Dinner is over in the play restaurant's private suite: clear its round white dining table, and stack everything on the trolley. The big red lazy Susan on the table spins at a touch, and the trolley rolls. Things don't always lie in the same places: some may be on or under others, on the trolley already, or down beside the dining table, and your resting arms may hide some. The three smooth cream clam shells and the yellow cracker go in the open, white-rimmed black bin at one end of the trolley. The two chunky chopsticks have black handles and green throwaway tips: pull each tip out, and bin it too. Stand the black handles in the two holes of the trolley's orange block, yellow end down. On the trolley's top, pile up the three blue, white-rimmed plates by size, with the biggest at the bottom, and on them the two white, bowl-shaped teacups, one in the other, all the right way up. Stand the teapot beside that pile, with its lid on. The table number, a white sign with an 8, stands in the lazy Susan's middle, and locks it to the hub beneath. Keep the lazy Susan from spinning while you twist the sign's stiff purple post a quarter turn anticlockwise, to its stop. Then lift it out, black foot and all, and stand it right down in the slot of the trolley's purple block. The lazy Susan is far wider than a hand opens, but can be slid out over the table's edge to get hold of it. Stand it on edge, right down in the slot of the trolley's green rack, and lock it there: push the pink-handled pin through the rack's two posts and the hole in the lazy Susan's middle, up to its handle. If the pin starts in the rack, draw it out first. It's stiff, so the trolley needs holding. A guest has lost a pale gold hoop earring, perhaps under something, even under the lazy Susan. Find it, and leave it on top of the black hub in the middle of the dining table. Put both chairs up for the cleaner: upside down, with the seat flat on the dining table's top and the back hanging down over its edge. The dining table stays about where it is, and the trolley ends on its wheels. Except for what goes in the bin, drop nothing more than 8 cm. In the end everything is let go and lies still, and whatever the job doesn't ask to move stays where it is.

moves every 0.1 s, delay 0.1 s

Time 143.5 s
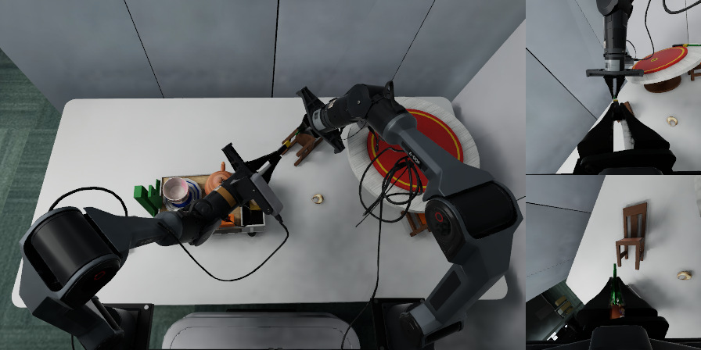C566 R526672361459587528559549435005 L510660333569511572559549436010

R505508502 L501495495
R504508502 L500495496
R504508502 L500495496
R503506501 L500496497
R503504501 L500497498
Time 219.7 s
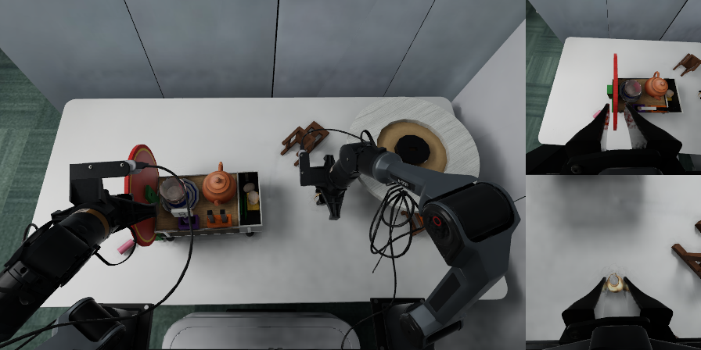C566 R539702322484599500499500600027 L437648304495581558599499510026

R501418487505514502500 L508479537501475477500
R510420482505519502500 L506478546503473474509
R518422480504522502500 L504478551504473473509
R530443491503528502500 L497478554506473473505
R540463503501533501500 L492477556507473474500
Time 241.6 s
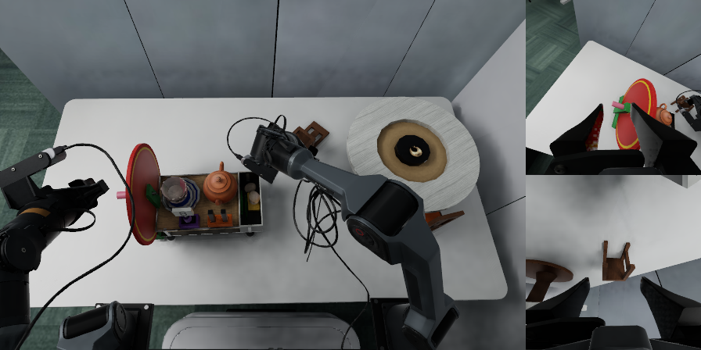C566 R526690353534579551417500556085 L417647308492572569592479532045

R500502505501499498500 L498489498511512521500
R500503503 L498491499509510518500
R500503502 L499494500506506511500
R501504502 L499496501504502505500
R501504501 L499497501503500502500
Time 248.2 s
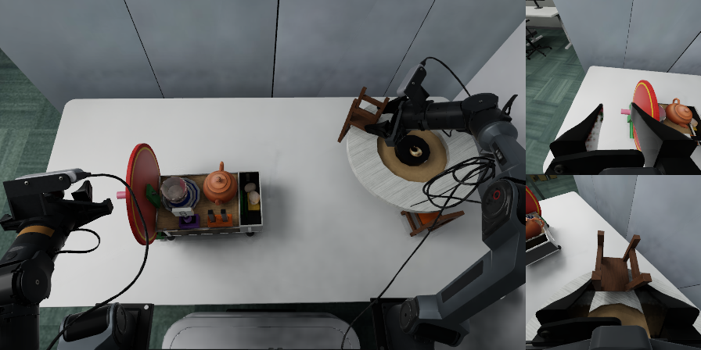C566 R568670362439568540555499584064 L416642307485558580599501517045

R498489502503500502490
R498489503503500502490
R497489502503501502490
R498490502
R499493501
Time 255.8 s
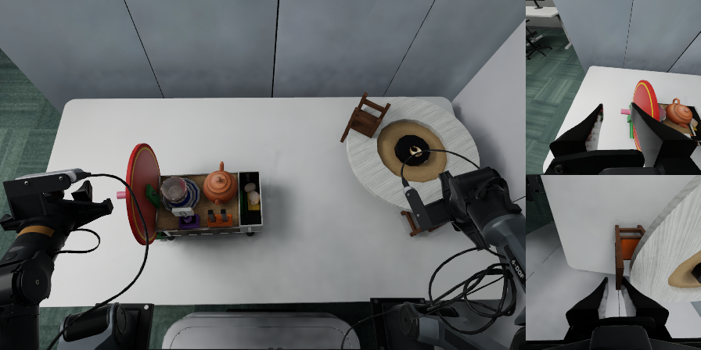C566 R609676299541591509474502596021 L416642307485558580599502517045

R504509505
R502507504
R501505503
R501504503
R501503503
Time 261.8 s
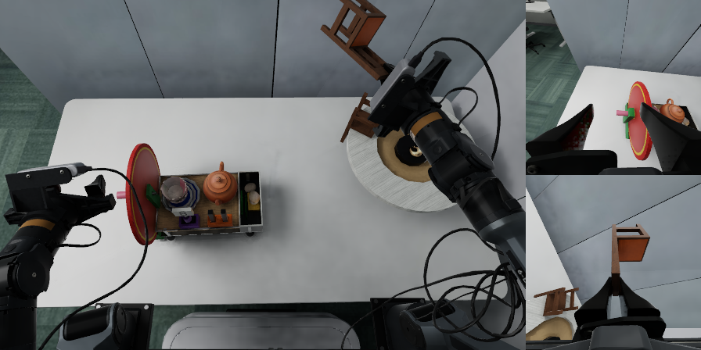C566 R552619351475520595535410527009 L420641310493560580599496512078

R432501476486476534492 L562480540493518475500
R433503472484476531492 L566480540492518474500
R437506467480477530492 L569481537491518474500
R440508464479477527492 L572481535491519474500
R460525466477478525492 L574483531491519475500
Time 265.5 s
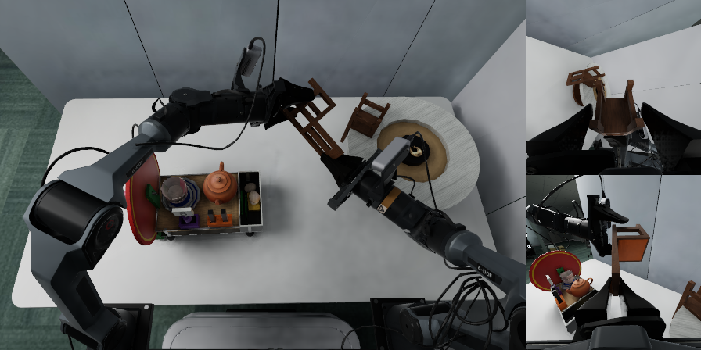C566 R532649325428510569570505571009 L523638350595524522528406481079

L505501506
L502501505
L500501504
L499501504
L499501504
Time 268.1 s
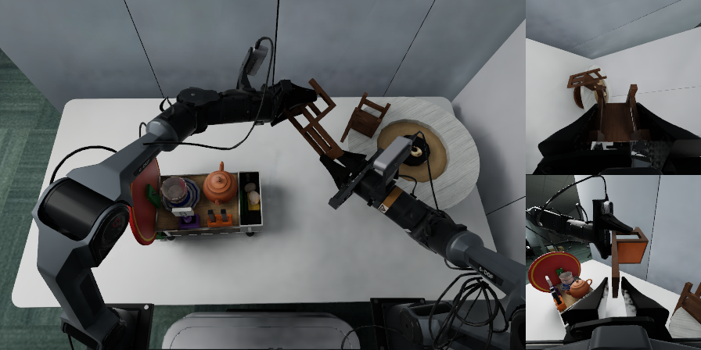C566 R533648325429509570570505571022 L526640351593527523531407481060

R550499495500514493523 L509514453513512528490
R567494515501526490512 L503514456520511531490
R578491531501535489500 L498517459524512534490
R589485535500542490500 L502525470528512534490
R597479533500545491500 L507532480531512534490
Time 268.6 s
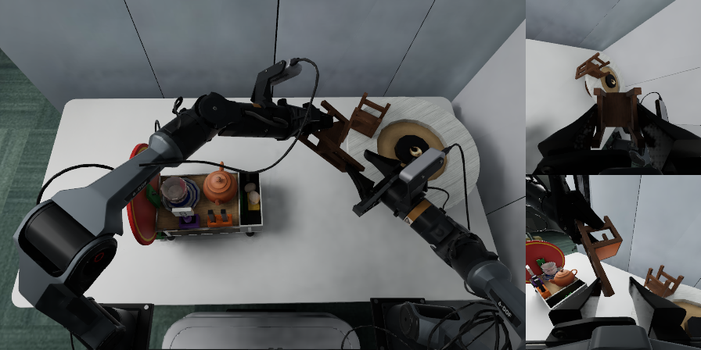C566 R550650324445519581582493557045 L531637337584548524554424463060

R604472523499547495500 L521547496534513532490
R608469513499548497500 L531561509536512530490
R607470496497548500500 L542570515536513526490
R604471483496548502500 L547576515535513524490
R585485465491542503500 L555550502531514514490
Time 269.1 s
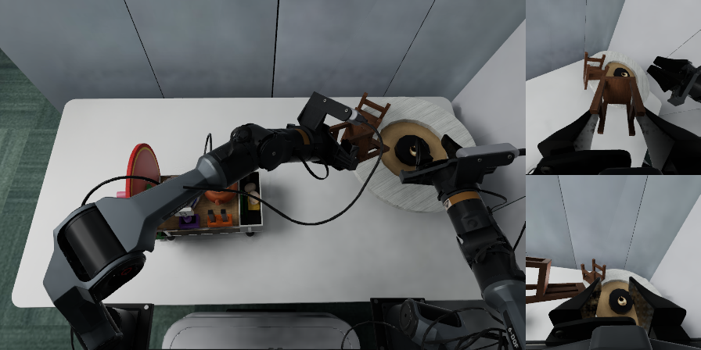C566 R586641332502524597599485501045 L545653333570563534563469428060

R575497454487539505500 L558512495530514502490
R563503441485537509500 L544506493522511500490
R553506433484536513500 L534502494517508498490
R533510433484529516500 L521494499512504497490
R517513436485524517500 L512490502507502496490
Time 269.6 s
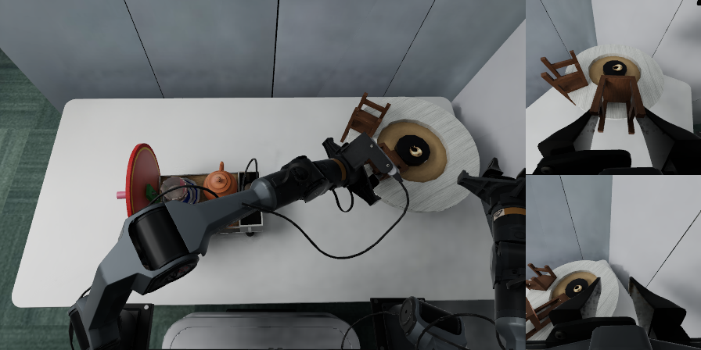C566 R614638314547540578587491452045 L562666329570559540550499413060

R504512449488516514500 L511490501505501495490
R498511459490511512500 L511489501504501495490
R498507475494506507500 L511489500504501495490
R499505487496503504500 L511489500504501495490
R500503494 L511489500504501495490
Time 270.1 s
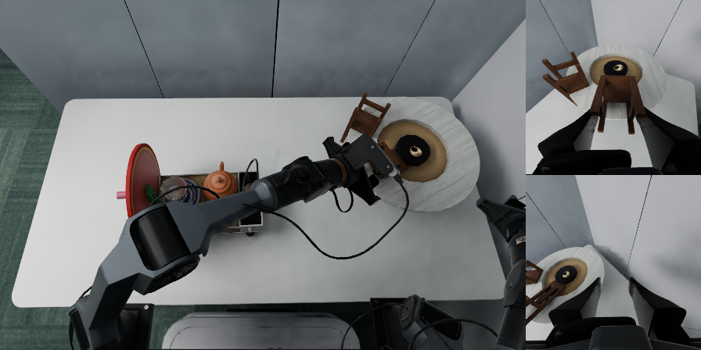C566 R616640298552557563578499437045 L562666330570559540550501413060

R501501496 L511489500504501495490
R501501496 L511489501504501495490
R501501497 L511489501504501495490
R501501497 L511489501505502495490
R501500498 L511489501505502495490
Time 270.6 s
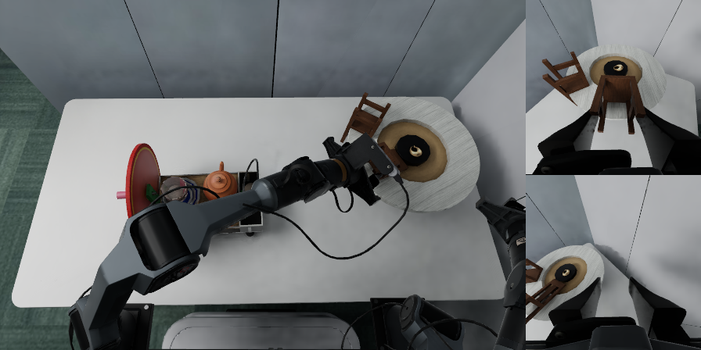C566 R616640297552558563577499437045 L562666330570559540550501413060

R501500498 L511489501504501495490
L511489500504501495490
L511489500504501495490
L511489500504501495490
R500483500 L506484498504501495490
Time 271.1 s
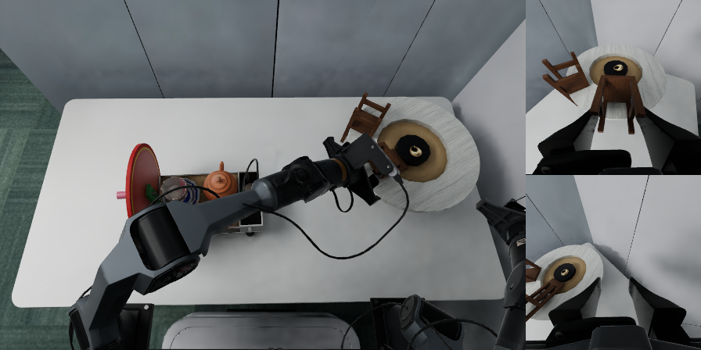C566 R616640297553558562577498436045 L562666330570559540550501413060

R500466499 L502479496504501495490
R499473503501494498500 L495470493505503497490
R504482507504491494500 L496471494505503497490
R503497512504486493500 L491465495506504498490
R505491516508485490500 L493472498505503498490
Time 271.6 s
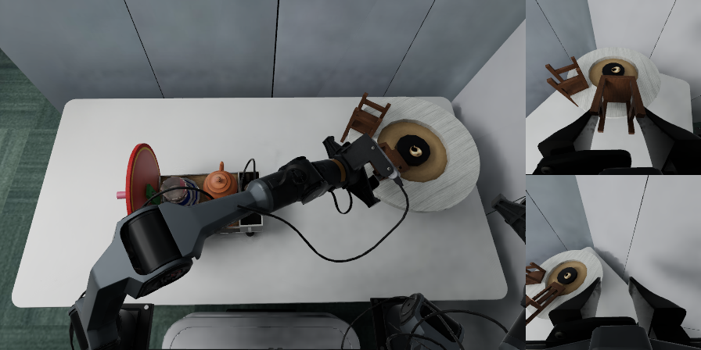C566 R617631296553555565579496439045 L561661328571558540547502412060

R509495524511482486500 L494465499508508505490
R509498522510485488500 L497471502507507505490
R513503527512483485500 L497461503510512509490
R510503520510488489500 L498466505509508505490
R514507527512486485540 L497459503512512511490
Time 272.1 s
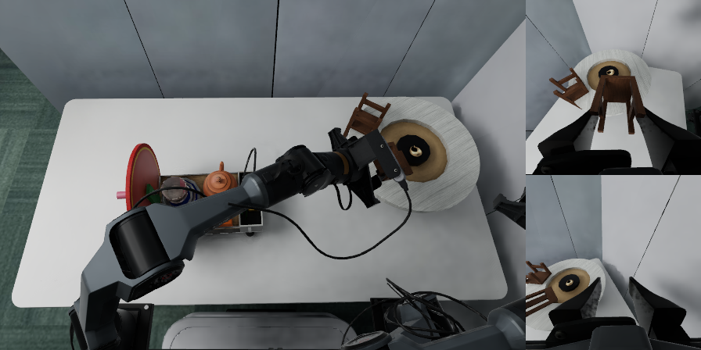C566 R619630303545537581589486456045 L560653325570562534535511407060

R512505521510490490540 L497470504509508508490
R516507528509488489527 L495464502512512513490
R512504519507492494507 L496474504509508509490
R506503513504495496500 L496483505507505506490
R501502505503498500500 L497491506504501502490
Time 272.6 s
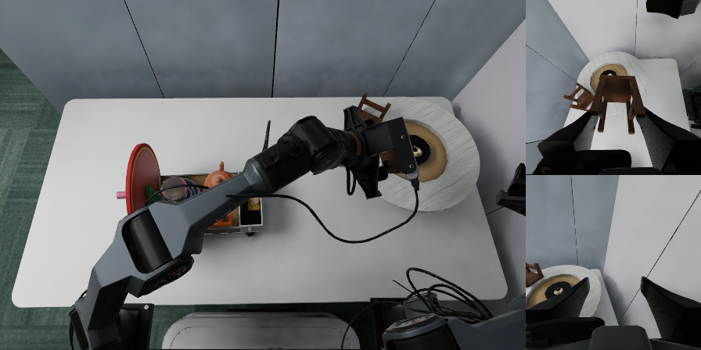C566 R625632311538522590591476467085 L559642324566569530518524405060

R499502503 L499495507503499500490
R499503502 L500495507503499499490
R499503502502499502500 L500492508503499498490
R498502502 L500492507503499498490
R498501501 L500493505502499498490
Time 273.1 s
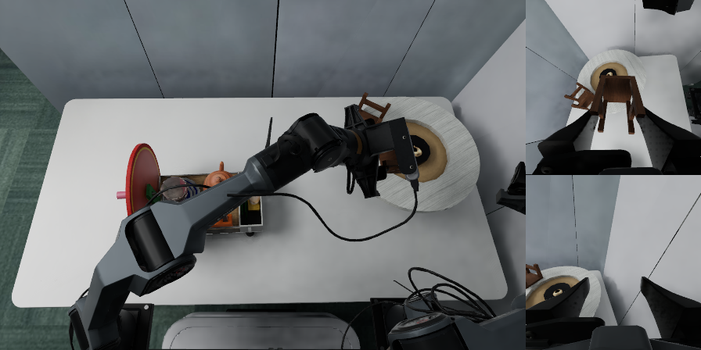C566 R625632312537521590592477467085 L559641324565570530517526405060

L500496504
L500497503
L501498501
L500498501
hold
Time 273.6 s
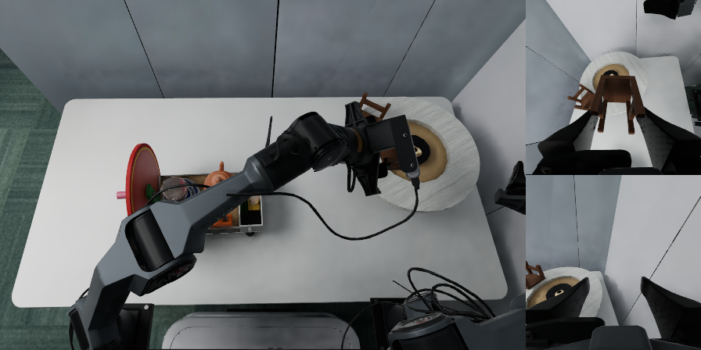C566 R625632312537520591592477468085 L559640325566569532517527405060

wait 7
L499501501495495497490
L497501503489490495490
L495503504481483492490
L494504503476479490490
L494505502472477489490
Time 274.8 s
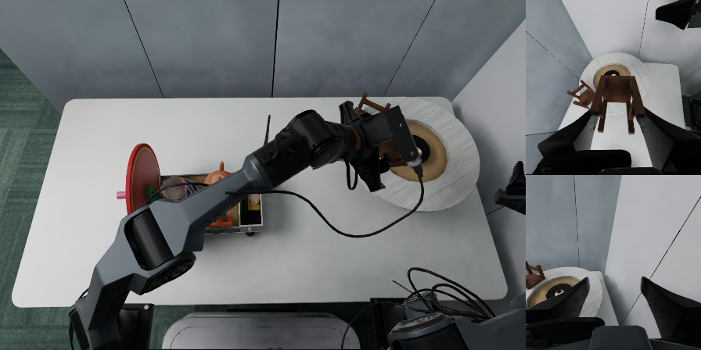C566 R625632312537520591592477468085 L558640327566568532530515406060

L494505501471476488490
L494504501471476488490
L494504500471476488490
L494504501471476488490
L494503501471475488490
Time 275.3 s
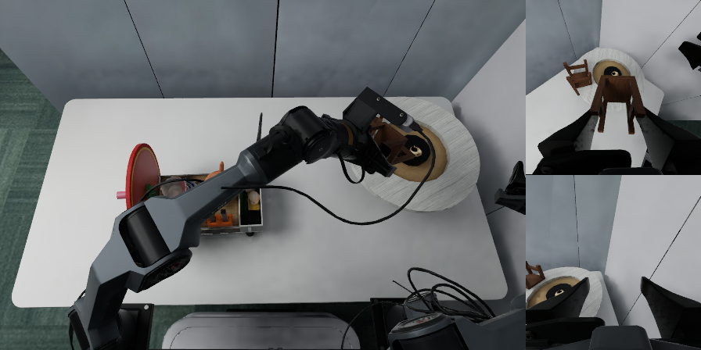C566 R625632312537520591592477468085 L556642328566569529560475424060

R492505513495494502500 L494503501470475488490
R484510526490488504500 L494504501470475488490
R471514544484481503500 L494503501471476488490
R463516553479477501500 L493504501471476489490
R450516551478476495500 L493504501471476489490
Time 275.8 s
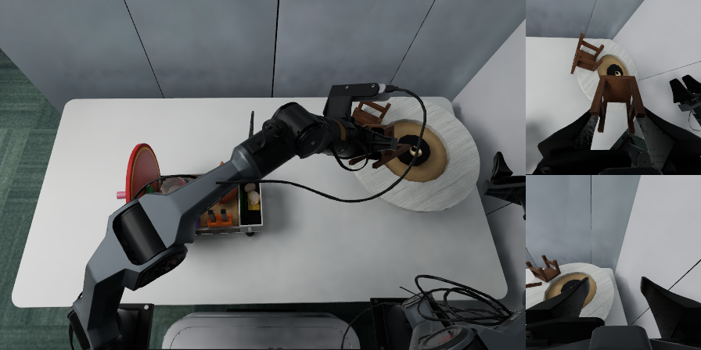C566 R617636321519531593597479487085 L554643330567569526573442465060

R442515545480476490500 L493503500471475489490
R433515524483475484500 L494503500471475489490
R430514508486475480500 L494503501471475489490
R432512492490475476500 L494503501471476489490
R436506484494475473500 L493504501471476489490
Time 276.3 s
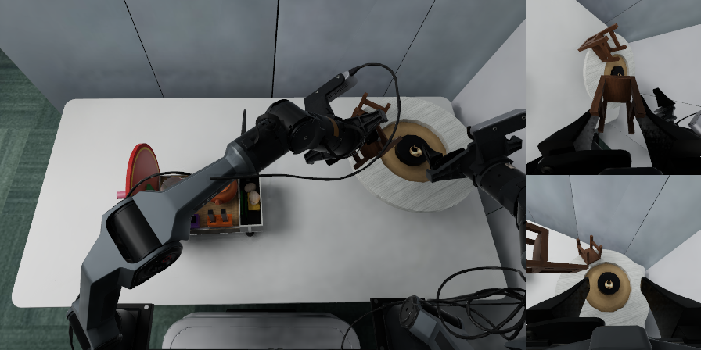C566 R588646333488557581589469535085 L551644331569569524566427518060

R442500479500475472500 L494504501473478490490
R447496478504475472500 L494503500476480491490
R456490481510478475500 L495503499480484493490
R462485484513480478500 L496502499484487495490
R472482489514485484500 L497502498490493497490
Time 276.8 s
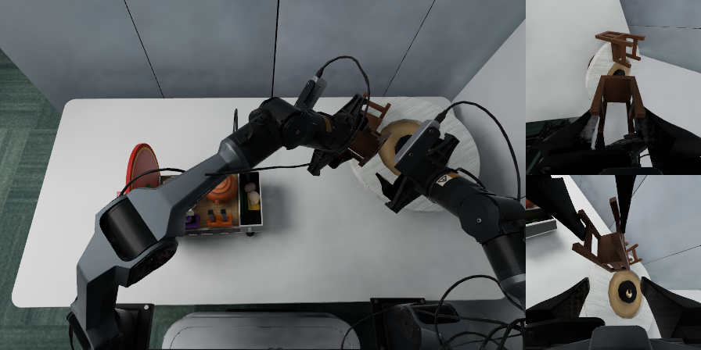C566 R564649322480565573553444564085 L549645332570567523546433558060

R478481492514488488500 L498502497495497499490
R488484497511493494500 L499502497
R495486501508497498500 L499502497
R499488503506499500500 L499502497
R500488504506500501500 L499502497
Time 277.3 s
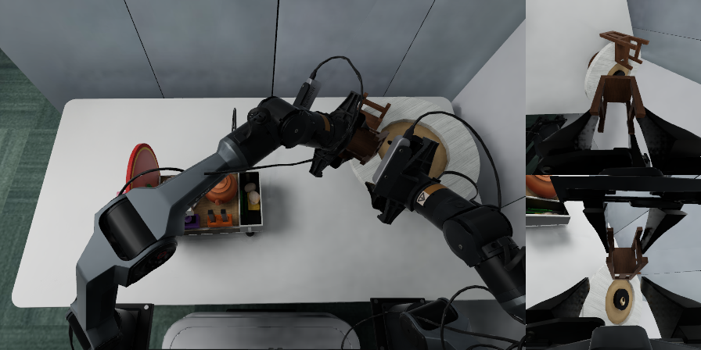C566 R557648318478562575534433566085 L549645332571567523541435564060

R500488504506500501500 L499502497
R500488503506500501500 L499501498
R500490503505500501500
R500494502503500501500
R500497501
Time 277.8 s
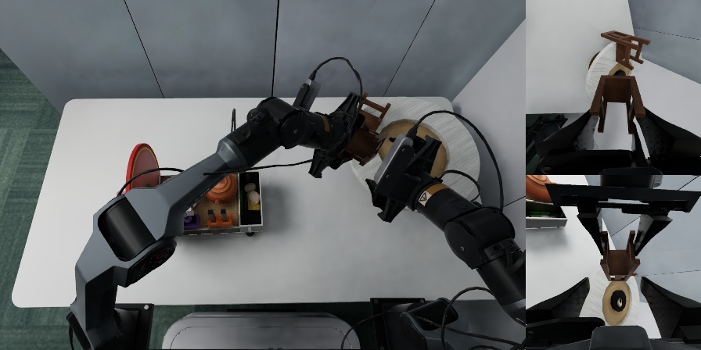C566 R557645319478559578535430563085 L549645332570567522541435564060

hold
hold
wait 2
R498502507500501499500
R497504515501501498500
R498505516
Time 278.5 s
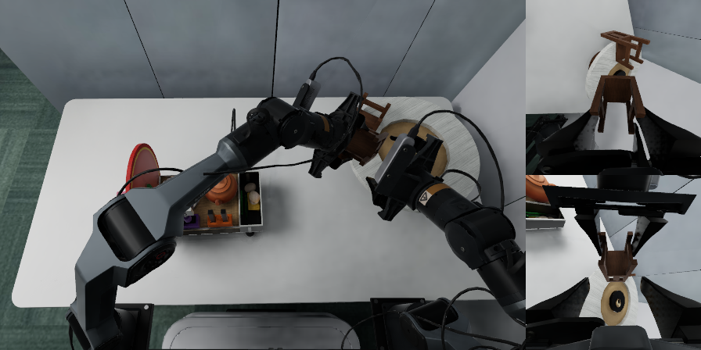C566 R557645320478557579535429561085 L549645332571567522541435564060

R498505514
R497507514
R496510516
R496510516
R497510514
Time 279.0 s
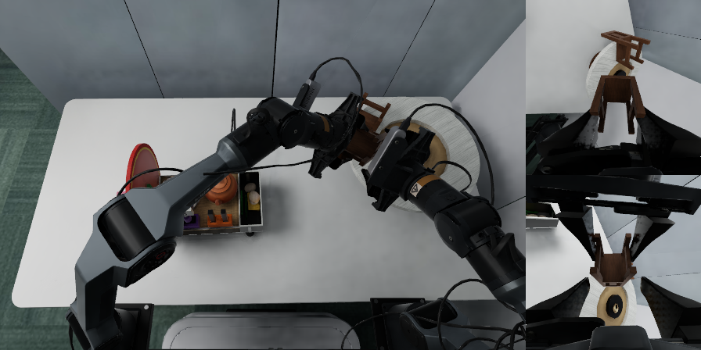C566 R556647325478557580535428560085 L549645332570567522542436564060

R498509511
R499506508
R500505505
R501504503
R501504502
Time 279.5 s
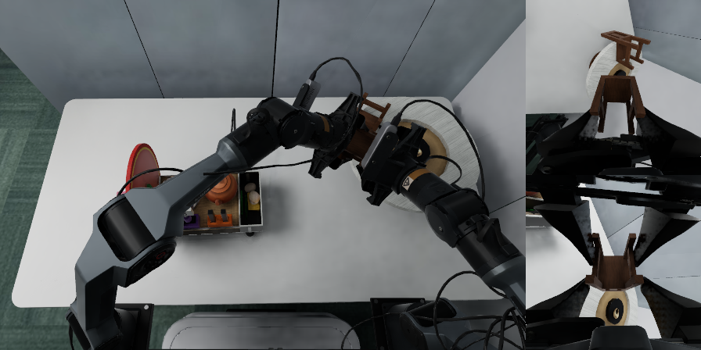C566 R555649328478557579534428561085 L549645332570567522542436564060

R501504502
R501504502
R501503502
R500502501499501500460
R500501501500501501460
R500500500500500501460
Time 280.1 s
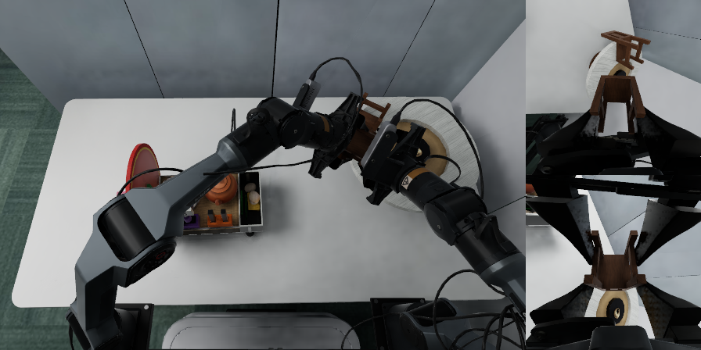C566 R555650329479558579535429561066 L549645332570567522541435564060

R500499500500500500460
R500499500500500500460
R500499500500500500460
hold
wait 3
L500501500500500500523
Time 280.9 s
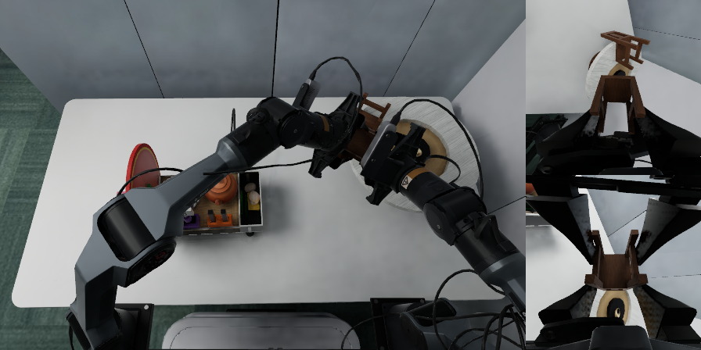C566 R555650329479558579535429561060 L549645332571567522541435564060

L500501500500500500523
L500501500500500500519
hold
L500502500
L500502500
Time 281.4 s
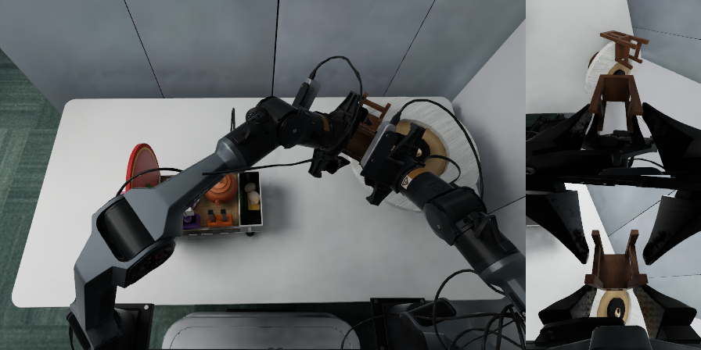C566 R555651329479558579535429561060 L549645332571567522541435564081

L500502500
L491494497
L482485494
L468474491
L456467490
L454471491500500501500
L456477491
